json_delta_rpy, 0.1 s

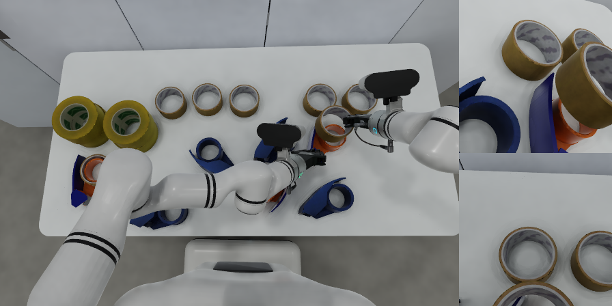R 432 -272 130, 42 3 -91, 9 -100 1, 5. L 350 -178 88, 40 -54 -75, -24 -84 48, 3. Camera 159 17 849, 24 4 -97, 1 -100 -4

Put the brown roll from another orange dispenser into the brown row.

{"right": {"position": {"x": 3.2, "y": 5.6, "z": 1.4}, "rotation": {"roll": 0.2, "pitch": -0.2, "yaw": 0.1}, "grip": 0.00}, "left": {"position": {"x": 0.2, "y": 5.4, "z": 4.3}, "rotation": {"roll": 0.3, "pitch": 0.3, "yaw": 0.2}, "grip": 0.25}}
